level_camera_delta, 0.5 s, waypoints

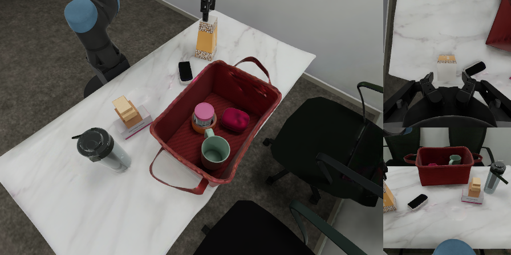R 66 406 718, 0 100 0, -36 0 -93, 77. Camera 603, -1 89 45, 100 1 0

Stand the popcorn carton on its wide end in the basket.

R502545502500500500501
